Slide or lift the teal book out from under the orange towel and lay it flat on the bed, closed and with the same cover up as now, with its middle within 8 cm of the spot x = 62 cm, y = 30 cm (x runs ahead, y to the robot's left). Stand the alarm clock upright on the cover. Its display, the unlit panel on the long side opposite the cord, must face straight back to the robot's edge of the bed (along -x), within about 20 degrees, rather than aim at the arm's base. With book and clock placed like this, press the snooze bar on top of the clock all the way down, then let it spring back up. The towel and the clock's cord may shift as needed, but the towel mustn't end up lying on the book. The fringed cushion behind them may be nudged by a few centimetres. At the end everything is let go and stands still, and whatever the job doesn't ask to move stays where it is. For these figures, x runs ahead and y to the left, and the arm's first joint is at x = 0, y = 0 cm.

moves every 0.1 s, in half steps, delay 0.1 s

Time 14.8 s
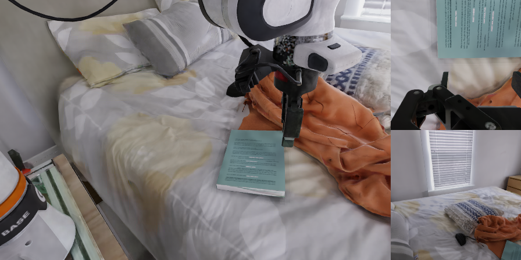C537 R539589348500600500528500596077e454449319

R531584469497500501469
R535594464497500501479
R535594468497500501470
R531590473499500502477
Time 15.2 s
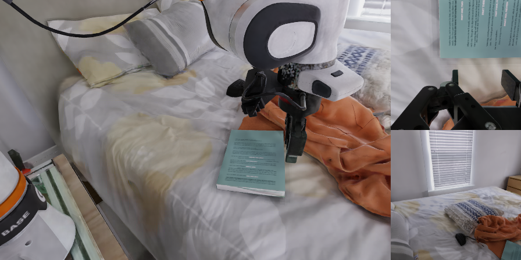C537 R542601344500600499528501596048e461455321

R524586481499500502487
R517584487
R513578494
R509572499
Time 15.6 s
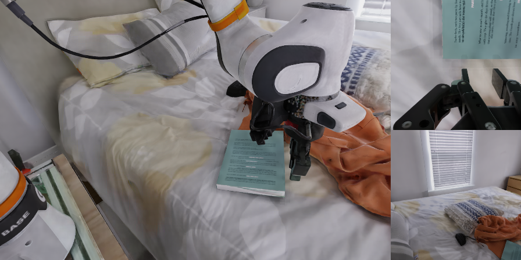C537 R544614341499600497528503596035e468463323

R494548504
R482526508
R465508515503510499506
R451498518503520499506
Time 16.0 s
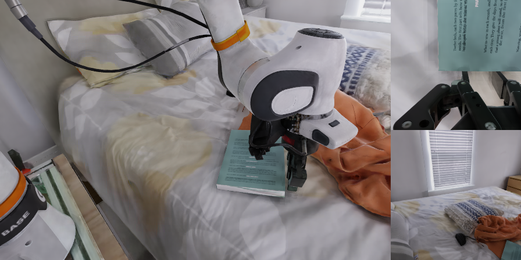C537 R543621342499600498528502596037e472467325

R426498528502536501517
R403498537500548500512
R390496551499554502522
R385492558499556502514
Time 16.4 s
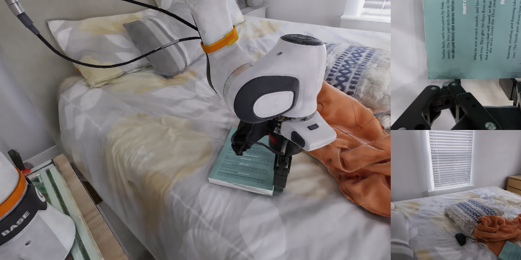C537 R535623348500600499546501589054e469467329

R386494567499554502527
R395494570499554502518
R402492575497550501518
R410490578497548501509
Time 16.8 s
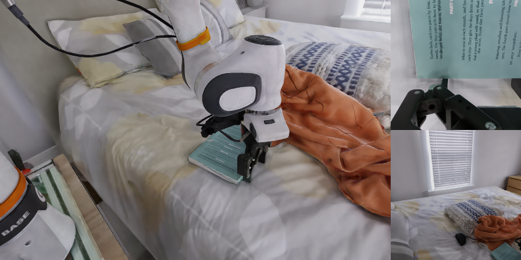C537 R522625359499600499567501574080e464465337

R412488583499546502507
R412486589499544502500
R411482597498540506500
R419480598495536509500
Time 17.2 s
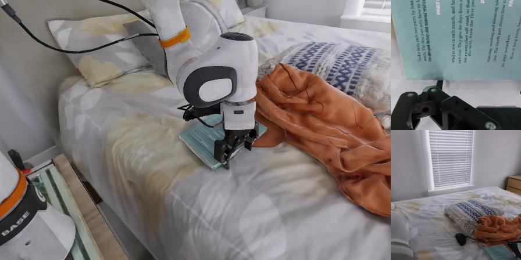C537 R512625373499600499581501559088e457465345

R430478598494532511500
R442478600495530513500
R452480602497526509500
R458486604497522508500
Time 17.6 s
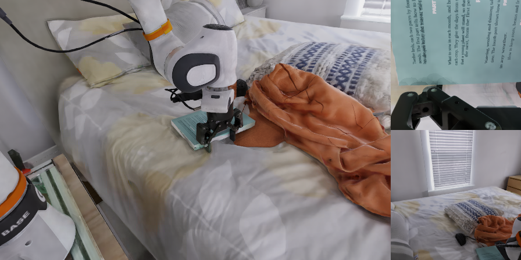C537 R503623388495600498588505547088e450465352

R461492605498520506500
R461498605497518503500
R463502606497514501500
R465504606498512499500
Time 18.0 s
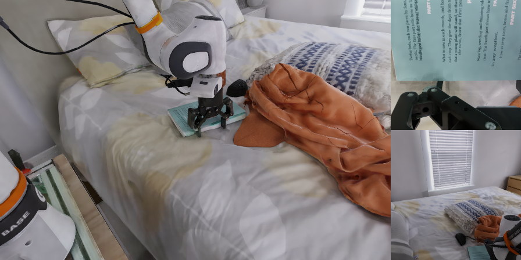C537 R497622404495600498591505541088e445467357

R469504608498510499500
R471502609497510501500
R473502609497508501500
R474502610497506503500
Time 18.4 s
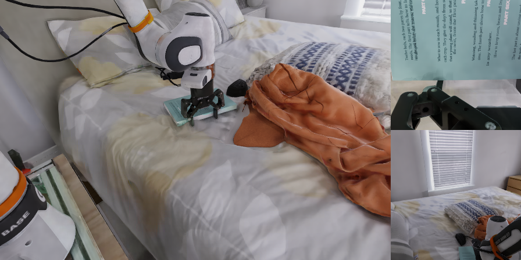C537 R492622420496600499592504538088e441471363

R479504597495504502500
R485504582495504502500
R494504551496504500500
R500504523496504500500
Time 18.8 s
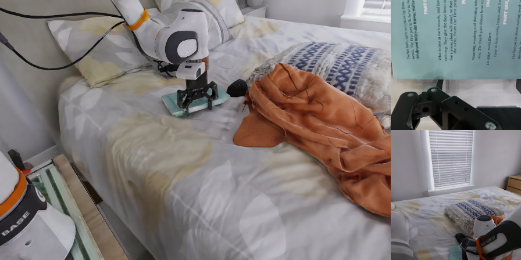C537 R488622434495600500593504537088e439476367

R502502505494504500500
R503498497493504502500
R501496496493502502500
R501496496
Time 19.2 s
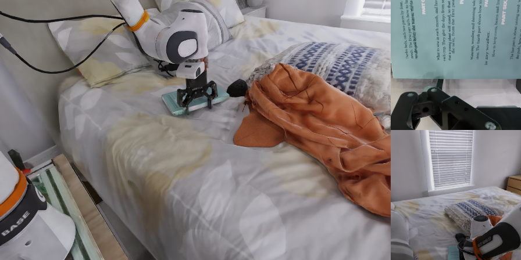C537 R489623435495600499593505537088e439477368

R501496496
R501498496
hold
hold
